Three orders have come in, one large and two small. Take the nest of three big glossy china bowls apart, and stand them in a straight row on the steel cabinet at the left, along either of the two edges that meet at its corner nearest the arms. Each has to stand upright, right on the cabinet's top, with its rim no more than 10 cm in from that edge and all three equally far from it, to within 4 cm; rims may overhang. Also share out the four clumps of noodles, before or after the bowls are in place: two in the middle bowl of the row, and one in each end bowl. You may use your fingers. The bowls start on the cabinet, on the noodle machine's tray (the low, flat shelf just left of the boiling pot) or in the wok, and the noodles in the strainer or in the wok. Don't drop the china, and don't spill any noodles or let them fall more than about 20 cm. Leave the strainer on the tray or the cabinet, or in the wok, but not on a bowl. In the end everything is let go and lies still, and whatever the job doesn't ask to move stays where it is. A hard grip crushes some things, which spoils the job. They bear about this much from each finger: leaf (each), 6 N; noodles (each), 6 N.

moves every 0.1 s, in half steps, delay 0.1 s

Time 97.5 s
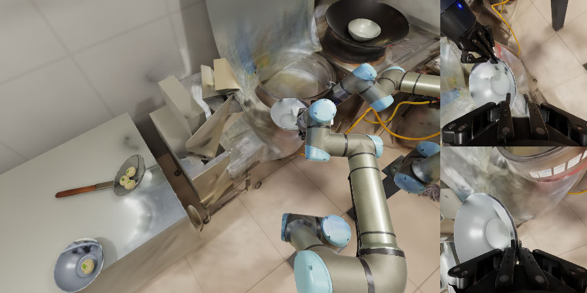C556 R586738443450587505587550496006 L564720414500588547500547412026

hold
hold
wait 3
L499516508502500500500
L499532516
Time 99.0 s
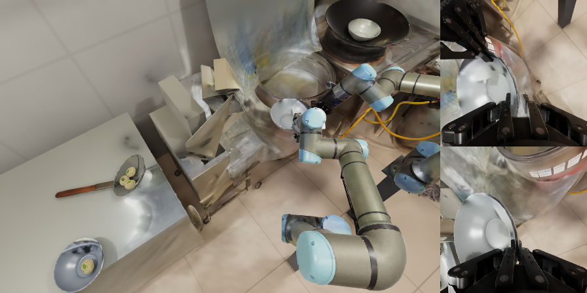C556 R586739443451587505587550496006 L564738423501587549500549413026

L500500500500500500474
L500500500500500500474
L500500500500500500476
L500500500500500500492
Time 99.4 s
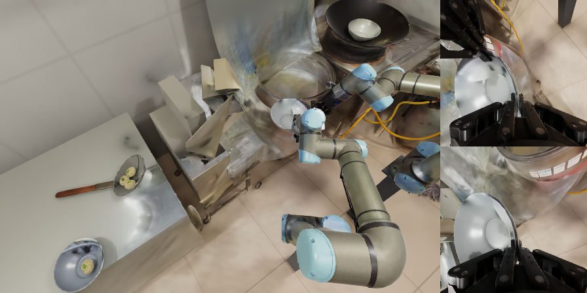C556 R586739443451587504587550496006 L564739424501587549500549413007

L500500500500498500495
L500500500500498500495
L500500500500500500495
hold
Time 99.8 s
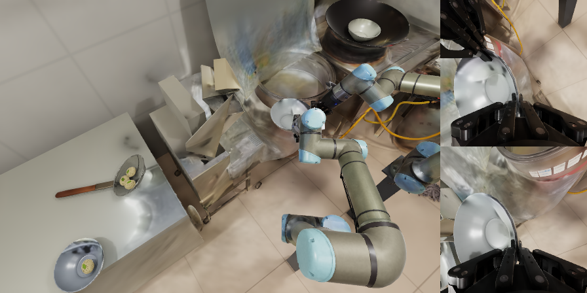C556 R586739443451587504587550496006 L564739424500587549501549413006

hold
hold
hold
R500498500500500500521
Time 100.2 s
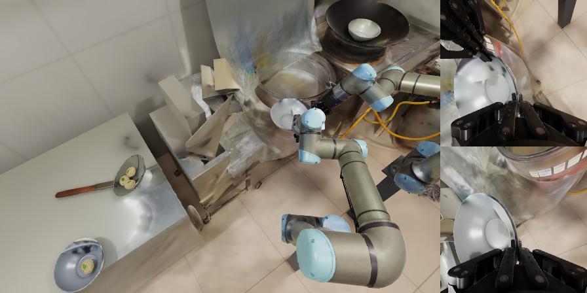C556 R586739443451587504587550496006 L564739424501587549500549413006

R500498500500500500521
R500498500500500500521
R500500500500500500511
R510482499
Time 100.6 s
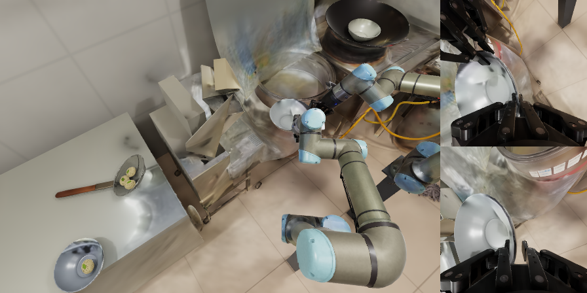C556 R586739443451587504587550496027 L564739424501587549500549413005

R522462498
R542428500
R554412501500502500500
R577418533500510502500 L488500483500492500495
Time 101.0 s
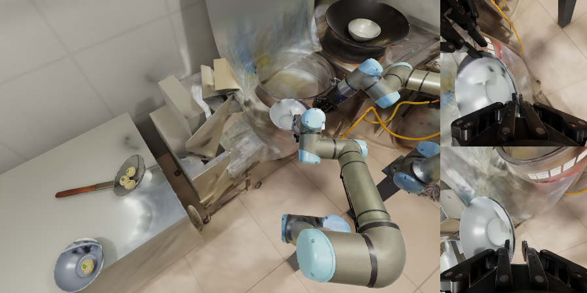C556 R590731442451587504587549496027 L564739424501587549500549413005

R591438563500518502500 L475502464500486500495
R604462596500526504500 L449502425500472500495
R603472600498528502500 L433502399498464500495
R605478608500530502500 L410502383498456500495
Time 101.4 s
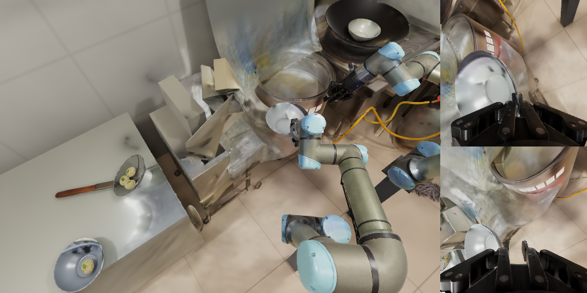C556 R607720454451586510585550486027 L559739415496587549510549413005

R605480606500530502500 L402504383498454500495
R606480610500530502500 L390508389498454500495
R604482610500530504500 L385510395498456500495
R602486614500530502500 L378512402498456500495
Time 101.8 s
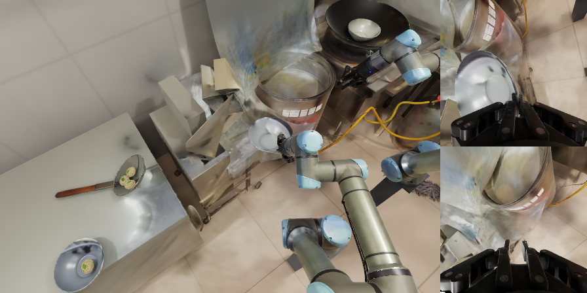C556 R626716474452586519580551470027 L541740395483588544534548419005

R600490614500530502500 L376512404500458500495
R598494615498530502500 L374514410500458500495
R598496617498530504500 L369514414500460500495
R595500619500530504500 L369516418498460500495
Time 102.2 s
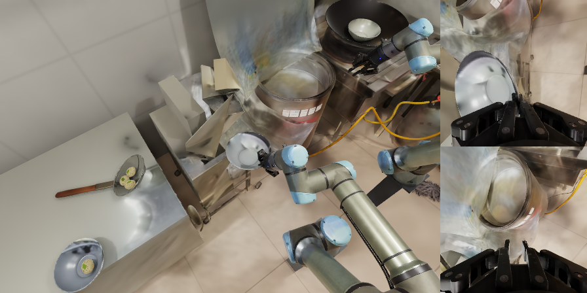C556 R646715497456585528571552453027 L515743376470588537556547432005

R595500621500530502500 L367514417500460500495
R593506623500530502500 L367514421500460500495
R593508625500530502500 L367514421500462500495
R591512625500530502500 L366514425500464500495
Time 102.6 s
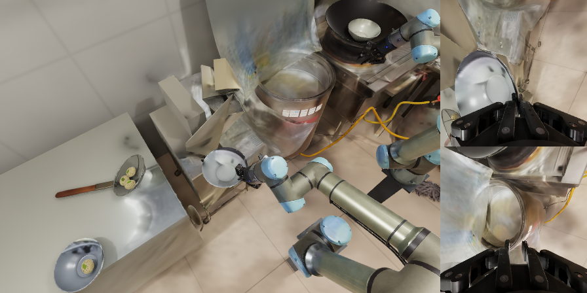C556 R661715516460585535562553442027 L495745363463588530570547446005

R589512625500532502500 L364514423500466500495
R587514624500532502500 L362514427500468500495
R587516626500530502500 L362516429500470500495
R587518626500530502500 L364518431500472500495
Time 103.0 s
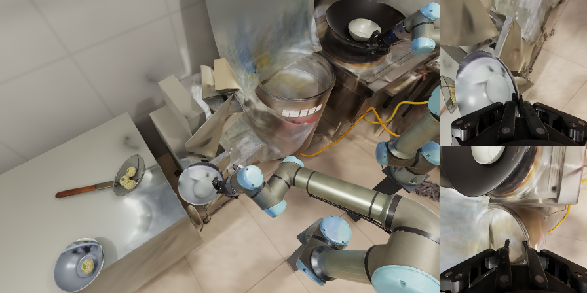C556 R677717538467584542549554431027 L470748350458588521579547462005

R587518626500530502500 L362518433500474500495
R587518626500530502500 L359516435500476500495
R587518626500530502500 L359516437500476500495
R589520627500530504500 L359518437500476500495
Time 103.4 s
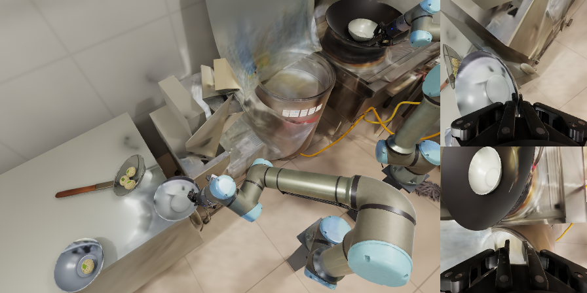C556 R692720561474584548535554424027 L445751338455588514585547475005

R587520624500530504500 L359518437500478500495
R587520624500530502500 L359520437500478500495
R585520624498530502500 L359518437500478500495
R577530622498530502500 L363522439498478500495
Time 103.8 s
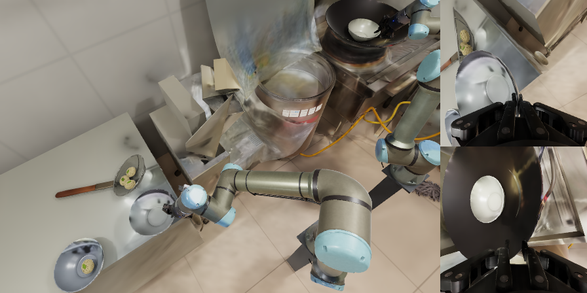C556 R708723584482584552519555418027 L420754327453588508587547487005

R570538617498530504500 L365522439498478500495
R545562601500528502500 L383536445500484500495
R528576589500526502500 L398546450500488500495
R506576563500520500500 L433554464
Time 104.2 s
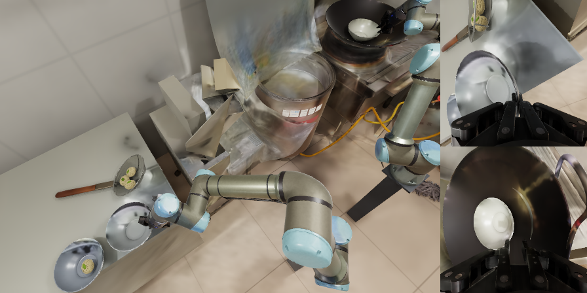C556 R719733605492584554501554416027 L395761315453588502588547498005

R500562546500516502500 L454550474
R496534522500508500500 L481532486
R499516510 L490514495
hold
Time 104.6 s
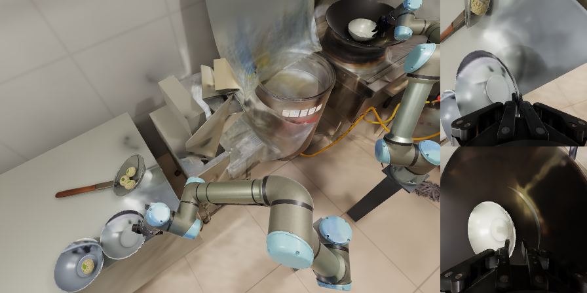C556 R720740611495584554495554416027 L390767312453588501588547499005

hold
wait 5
R499516510 L502516502
R498530520 L502530504500500504495
R499552536502500502500 L504538504
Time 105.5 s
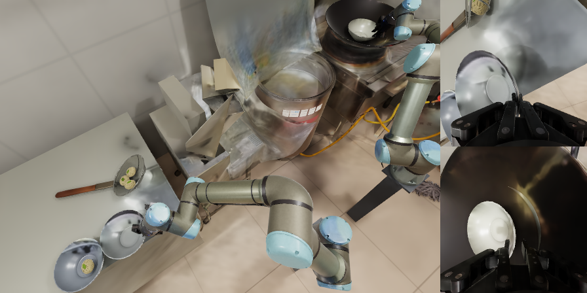C556 R719742612495584554495554416027 L389768312452588501588548499005

R498562542 L502532504
R498562542 L502518502
R497552536 L502510500
R497540530
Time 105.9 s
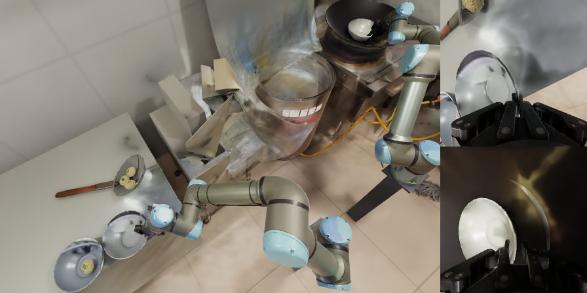C556 R719752619494584555495554416027 L389773313451587501587549499005

R498538526
R501522516
R501510506
R502498500502500500474
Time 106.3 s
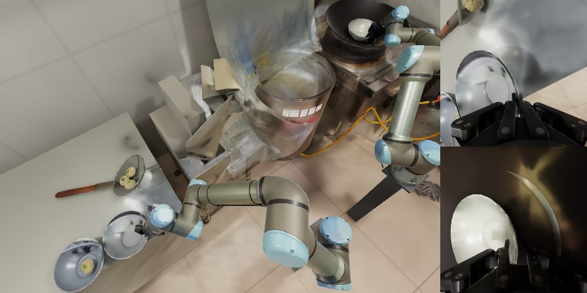C556 R719758623494584555495554416027 L389773313451587501587549499005

R502498500502500500474
R500500500502500500475
R502498500500500500489
R503482494498500498495
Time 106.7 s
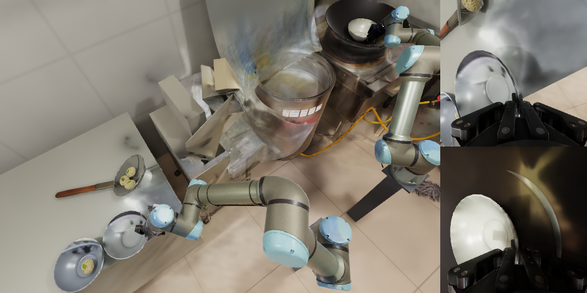C556 R718758623494583555495555417006 L389773313451587501587549499005

R501466490494502495495
R502440482491502491495
R498424480491502489495
R498412474491502489495
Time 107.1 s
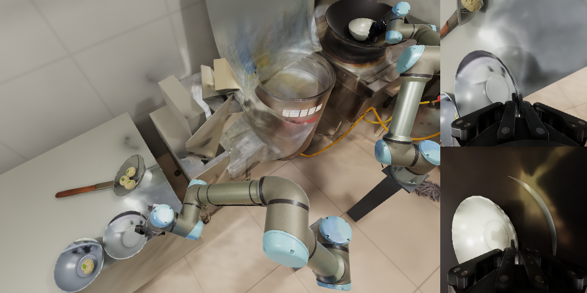C556 R719753621497586551496551414006 L390773313451587501587549499005

R499408470495502493495
R497402466
R497400462
R500400460
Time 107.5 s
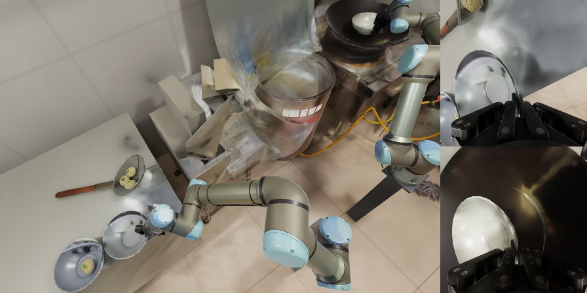C556 R719737615501588548497548412006 L390773313451587501587549499005

R500402460
R499422470
R500438478
R501468490
